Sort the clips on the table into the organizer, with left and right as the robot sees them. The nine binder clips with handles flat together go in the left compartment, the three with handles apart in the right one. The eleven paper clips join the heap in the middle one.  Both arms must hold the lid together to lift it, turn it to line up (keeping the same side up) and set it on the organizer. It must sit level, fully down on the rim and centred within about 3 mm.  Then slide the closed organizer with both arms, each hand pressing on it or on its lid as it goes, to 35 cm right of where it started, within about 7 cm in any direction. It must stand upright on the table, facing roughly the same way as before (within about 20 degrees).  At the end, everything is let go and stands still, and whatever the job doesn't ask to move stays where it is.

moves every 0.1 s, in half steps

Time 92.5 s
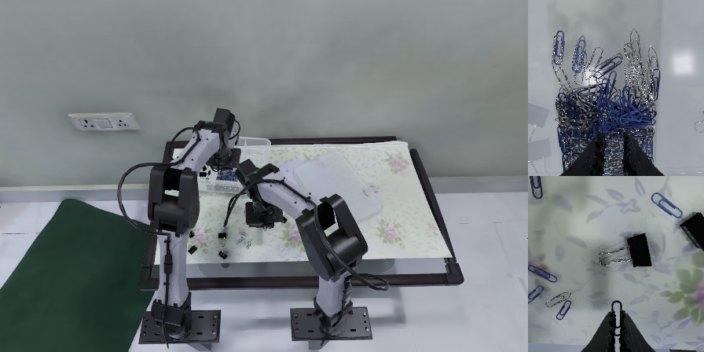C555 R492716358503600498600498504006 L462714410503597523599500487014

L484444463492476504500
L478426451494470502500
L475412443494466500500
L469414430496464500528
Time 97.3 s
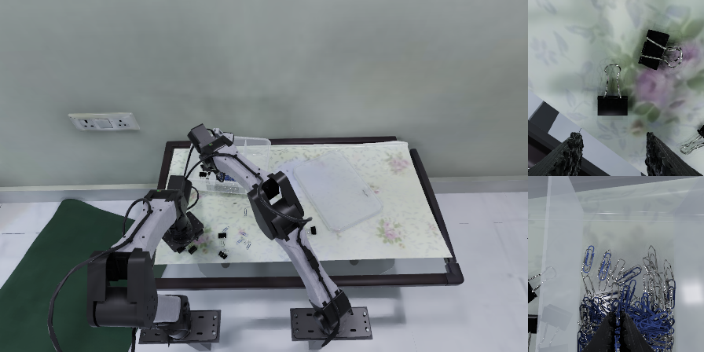C555 R459714415506587550599500487006 L438715344498600499570502572041

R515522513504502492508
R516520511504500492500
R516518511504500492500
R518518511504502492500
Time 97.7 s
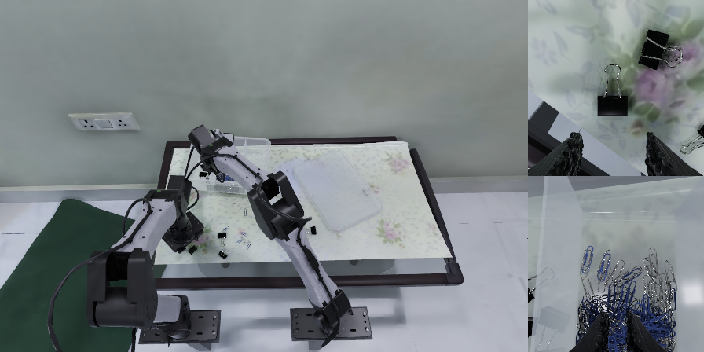C555 R459715416506586550599500487014 L438715344498600499570502572041

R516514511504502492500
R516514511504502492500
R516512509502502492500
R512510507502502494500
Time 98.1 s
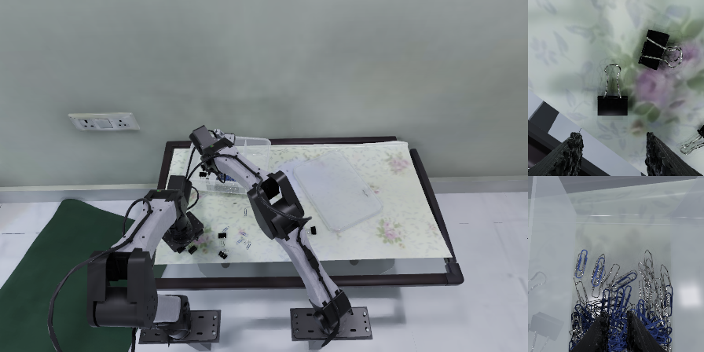C555 R460716417508586551599498486014 L438715344498600499570502572041

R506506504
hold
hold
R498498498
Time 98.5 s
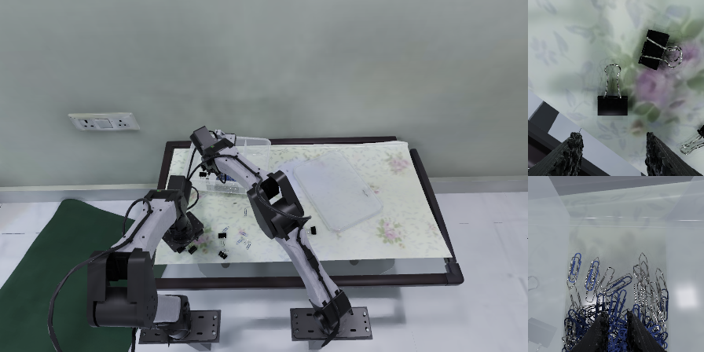C555 R461717417510585551599497486014 L438715344498600499570502572041

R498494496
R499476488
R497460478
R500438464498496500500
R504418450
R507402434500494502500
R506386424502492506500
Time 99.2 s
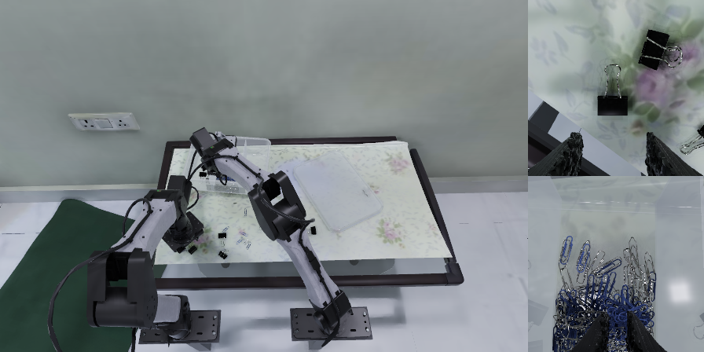C555 R463714412512586549599494487014 L438715344498600499570502572041

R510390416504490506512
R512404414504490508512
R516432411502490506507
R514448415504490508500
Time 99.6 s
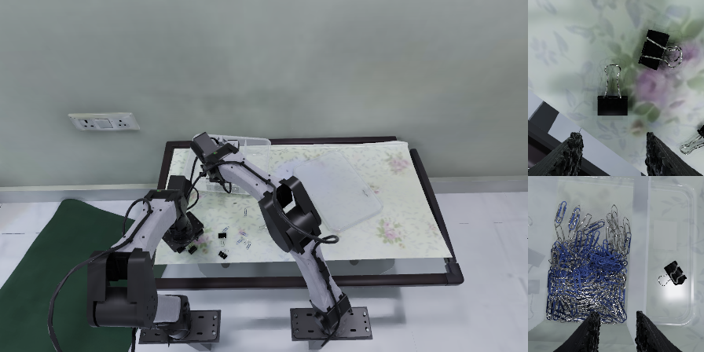C555 R467707399511587548599492491025 L438715344498600499570502572041

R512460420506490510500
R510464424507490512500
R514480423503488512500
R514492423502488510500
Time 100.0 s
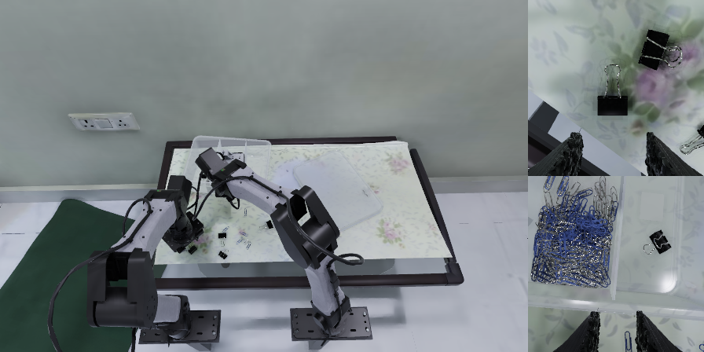C555 R472708387510587549600492495026 L438715344498600499570502572041

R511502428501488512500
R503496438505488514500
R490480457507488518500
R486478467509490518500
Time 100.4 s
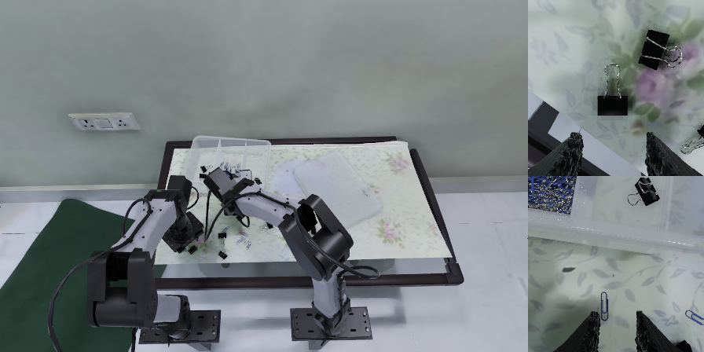C555 R477714377509587548600490498026 L438715344498600499570502572041

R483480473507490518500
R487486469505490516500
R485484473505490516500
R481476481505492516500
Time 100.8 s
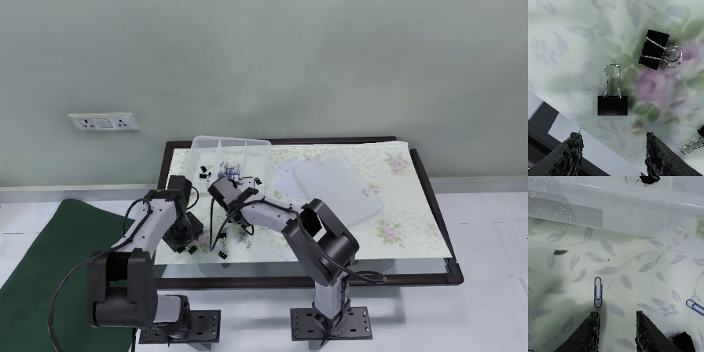C555 R479717374508587548600491500026 L438715344498600499570502572041

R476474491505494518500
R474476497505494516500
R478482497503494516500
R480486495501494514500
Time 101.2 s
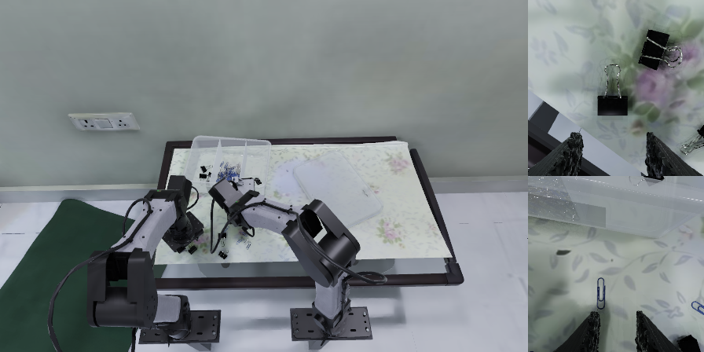C555 R479718374506586550600493501026 L438715344498600499570502572041

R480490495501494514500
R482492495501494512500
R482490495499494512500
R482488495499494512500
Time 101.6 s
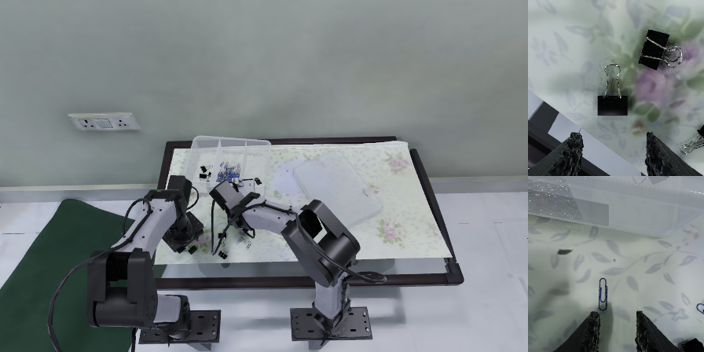C555 R478719374505586551600494502026 L438715344498600499570502572041

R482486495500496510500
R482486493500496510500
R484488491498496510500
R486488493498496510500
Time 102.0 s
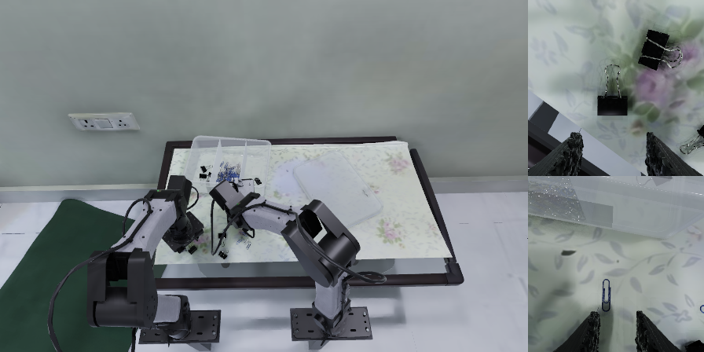C555 R478719374503586551600495502026 L438714344498600499570502572041

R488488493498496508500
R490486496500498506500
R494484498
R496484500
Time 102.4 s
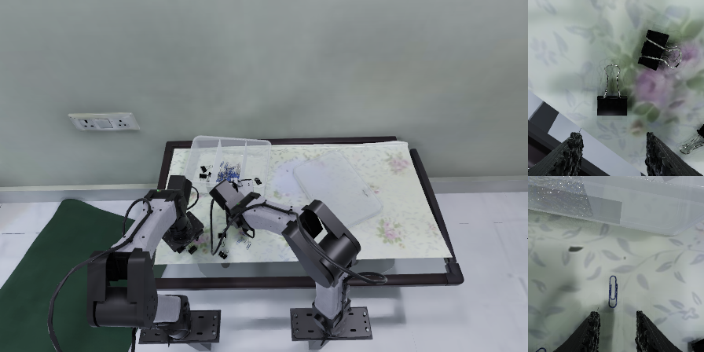C555 R477718373501587550600497503026 L438714344498600499570502572041

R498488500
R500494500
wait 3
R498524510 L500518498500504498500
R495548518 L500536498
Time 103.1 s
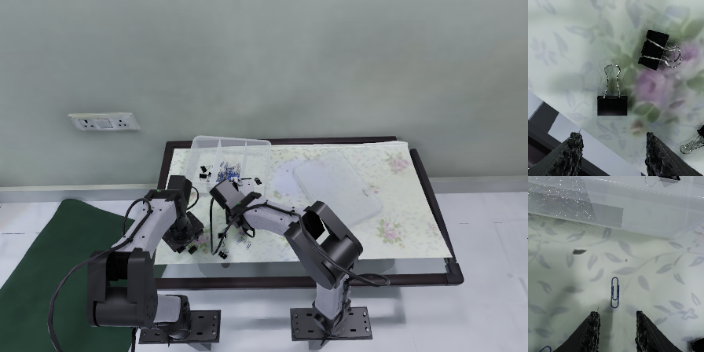C555 R476717374500586551600498503026 L438715344498600499570502571041

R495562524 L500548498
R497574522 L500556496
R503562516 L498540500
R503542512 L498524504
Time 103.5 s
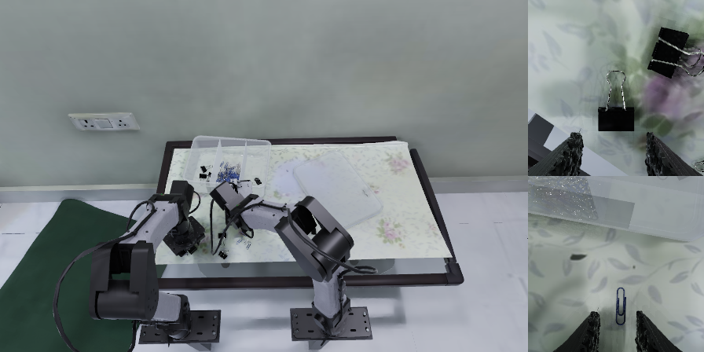C555 R475723376499586551600499503026 L438720344498600497571504571041

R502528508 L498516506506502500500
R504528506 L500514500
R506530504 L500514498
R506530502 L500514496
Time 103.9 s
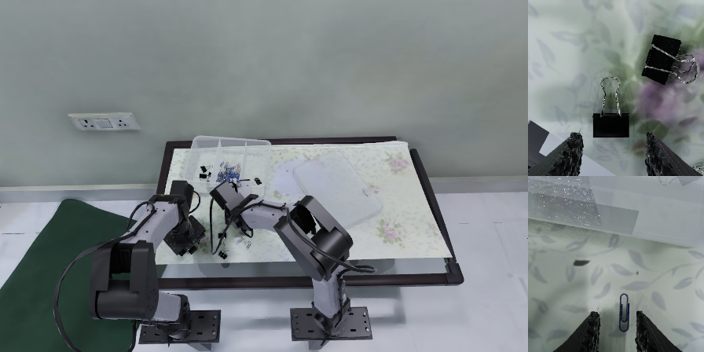C555 R475724377499586552600499503026 L438721344498600498571503571041

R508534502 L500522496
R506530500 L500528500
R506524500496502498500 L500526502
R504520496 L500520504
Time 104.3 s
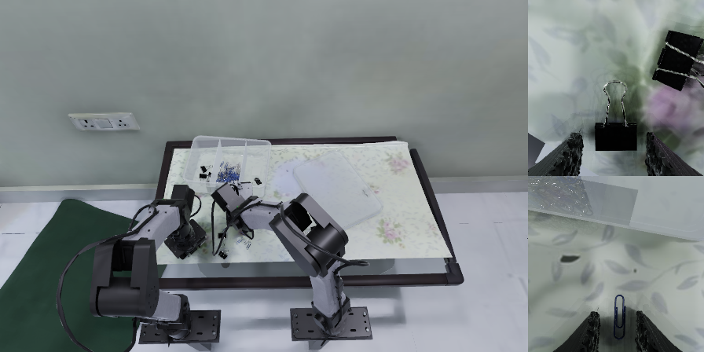C555 R475728377500586550600498503026 L438725343498600498571503570041

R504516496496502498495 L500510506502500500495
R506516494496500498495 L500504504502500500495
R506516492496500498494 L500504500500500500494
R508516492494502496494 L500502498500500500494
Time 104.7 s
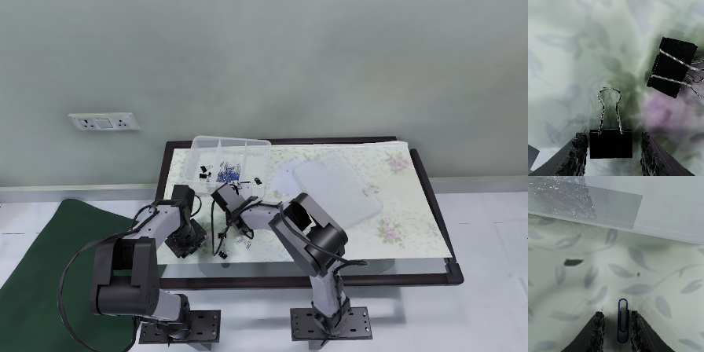C555 R475728377499586551600499504020 L438725344498600499571502570036

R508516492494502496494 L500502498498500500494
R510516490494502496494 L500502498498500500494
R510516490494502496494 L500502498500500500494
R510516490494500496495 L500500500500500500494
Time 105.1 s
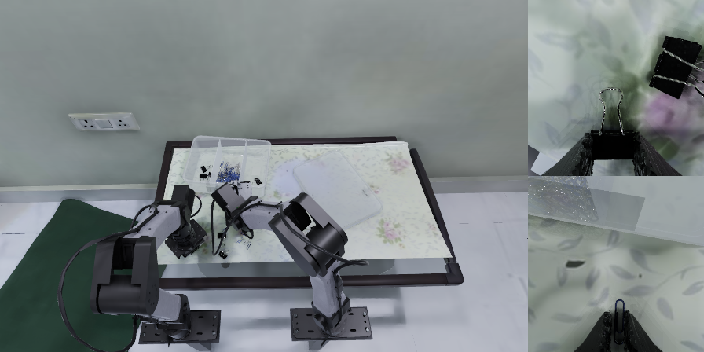C555 R474728377498586551600500504010 L438726344498600499571502570026

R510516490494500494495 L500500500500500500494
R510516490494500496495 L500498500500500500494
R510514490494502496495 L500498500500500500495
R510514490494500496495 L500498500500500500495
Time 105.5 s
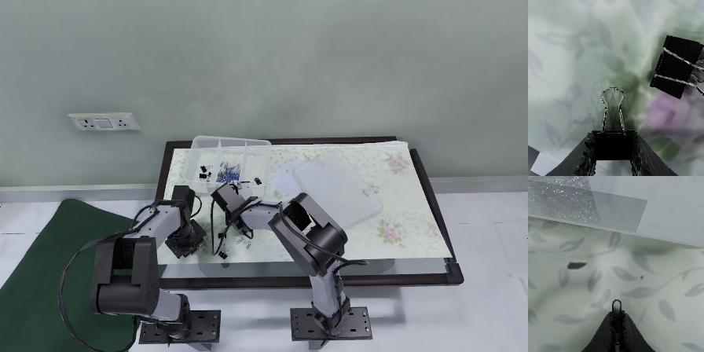C555 R474728378498586552600500504006 L438726344498600499571502570024

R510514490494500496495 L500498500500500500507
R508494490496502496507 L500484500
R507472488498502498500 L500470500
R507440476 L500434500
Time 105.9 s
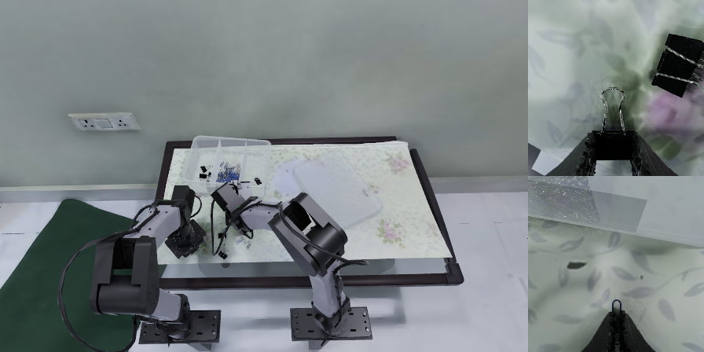C555 R475727377499586551600499503006 L438725344498600498571503570024

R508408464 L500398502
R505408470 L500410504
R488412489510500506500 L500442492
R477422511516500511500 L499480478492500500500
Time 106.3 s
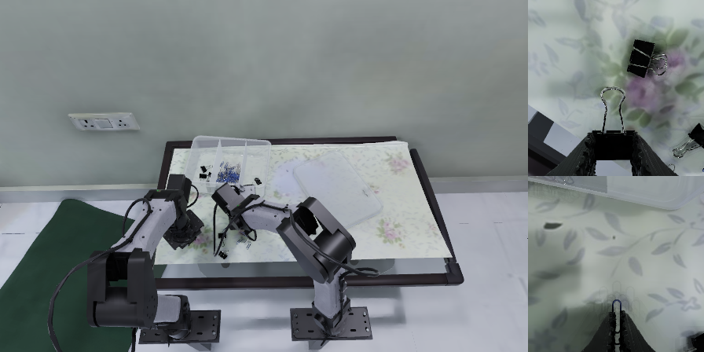C555 R479725371505590544600493503006 L438714346498600501571501570024

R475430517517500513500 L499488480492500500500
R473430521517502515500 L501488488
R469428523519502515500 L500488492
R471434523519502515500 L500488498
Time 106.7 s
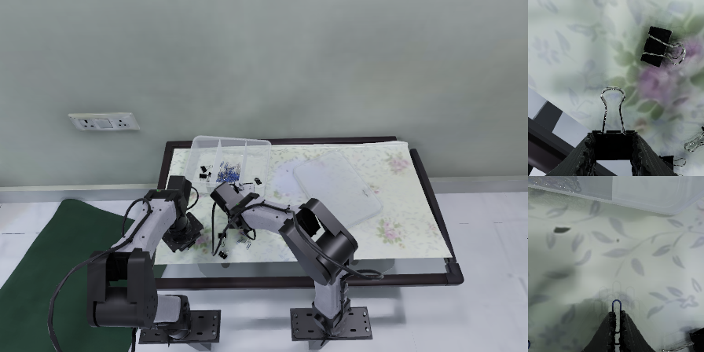C555 R477721371503589546600495503006 L438714344498600497571503570024

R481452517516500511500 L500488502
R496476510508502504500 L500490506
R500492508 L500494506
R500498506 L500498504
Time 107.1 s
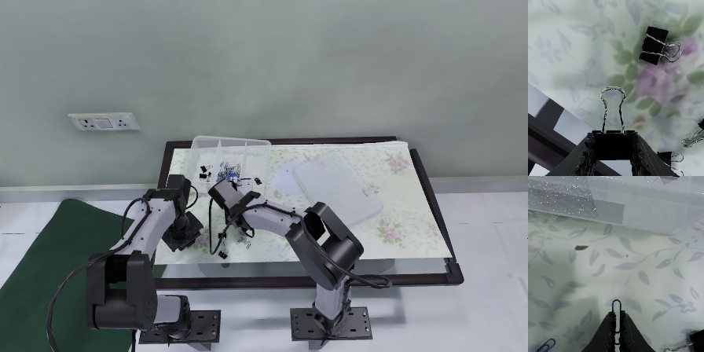C555 R476716372500587549600498503006 L438713344498600498571503570024

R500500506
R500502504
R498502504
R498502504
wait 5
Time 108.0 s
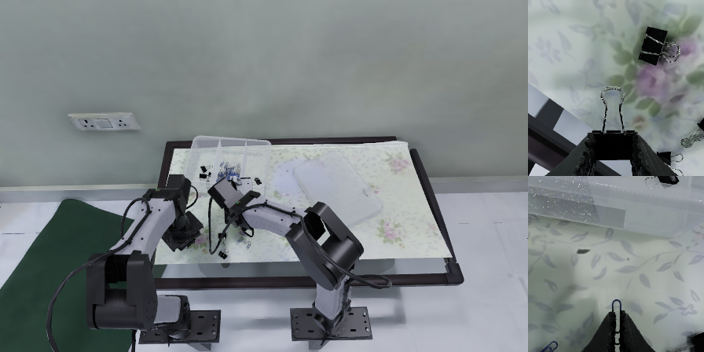C555 R476716373500586550600499503006 L438713344498600499571503570024

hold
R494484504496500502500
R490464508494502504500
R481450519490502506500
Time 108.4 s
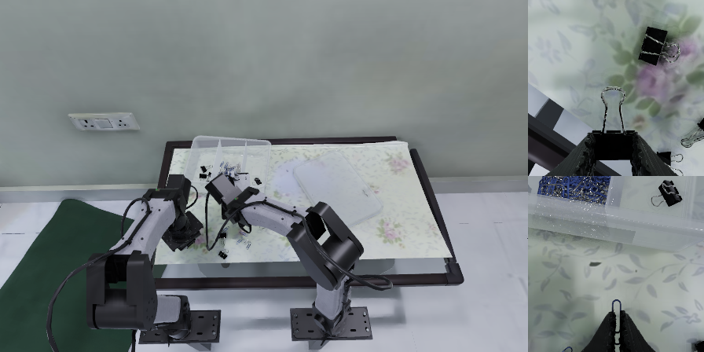C555 R474712375498585552600501502006 L438713344498600499571503570024

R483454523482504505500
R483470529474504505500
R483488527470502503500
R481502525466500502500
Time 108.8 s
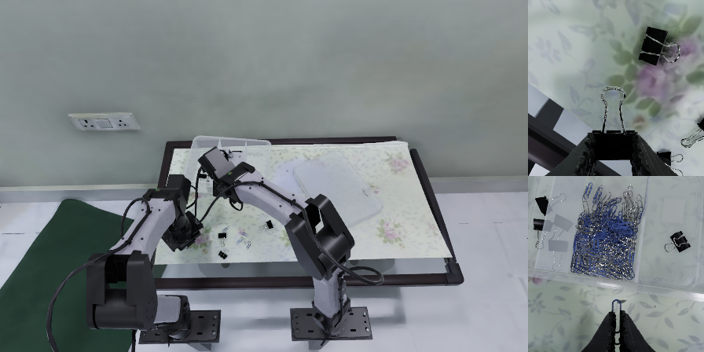C555 R467699386493585552600508499006 L438713344498600499571503570024

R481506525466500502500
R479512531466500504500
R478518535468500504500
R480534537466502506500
